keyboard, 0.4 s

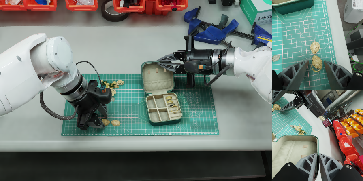R 76 752 631, -90 33 27, -8 -76 65, 4. L -95 834 478, 37 93 -5, -15 0 -99, 30. Camera 850, 0 82 57, 100 0 0

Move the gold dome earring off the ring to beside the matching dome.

R> x4 L> d5 i2 e1 j12 x1
